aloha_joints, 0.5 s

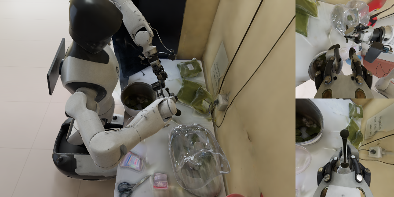R joints -140 35 146 -110 -33 -35 5, 429 -68 265, 22 76 -62, 87 14 48, 13. L joints 97 67 -121 -128 -104 1 -7, 378 3 336, 45 -59 -67, -19 -80 57, 27. Camera 311 -726 1147, -1 59 -81, 100 3 1
[1.694, 1.177, -2.114, -2.234, -1.810, 0.012, -0.118, 0.22, -2.445, 0.619, 2.546, -1.920, -0.584, -0.606, 0.093, 0.11]

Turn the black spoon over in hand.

[1.723, 1.188, -2.126, -2.226, -1.818, -0.009, -0.087, 0.22, -2.461, 0.624, 2.551, -1.908, -0.605, -0.598, 0.065, 0.00]
